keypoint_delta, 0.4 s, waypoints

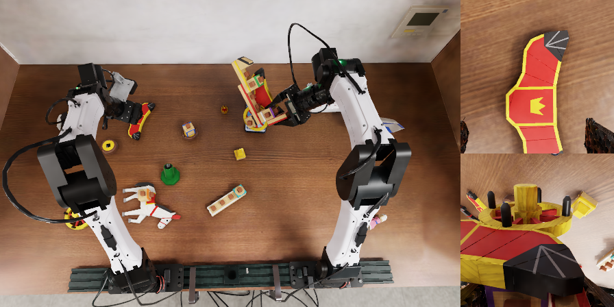R 133 684 416, -71 71 0, 48 49 -73, 47. L -323 787 486, 12 90 42, 95 2 -30, 80. Camera 860, 1 92 39, 100 -1 0

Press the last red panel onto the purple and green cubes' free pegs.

R463508468532534454483479514 L501516498506501491497507492
